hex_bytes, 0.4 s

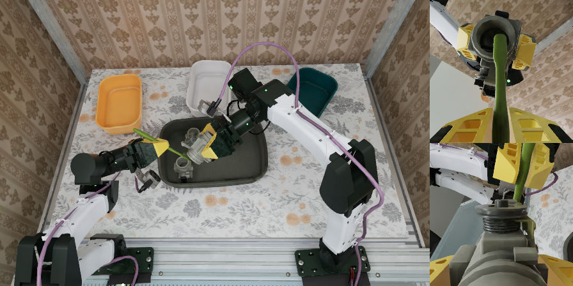R -58 670 377, -84 28 -47, -23 59 77, 59. L -158 666 384, 96 -14 25, -7 74 67, 12. Camera 956, -4 86 50, 100 5 0

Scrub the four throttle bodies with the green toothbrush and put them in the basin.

800800800800800800CF58F88188D48898FC73BFFF
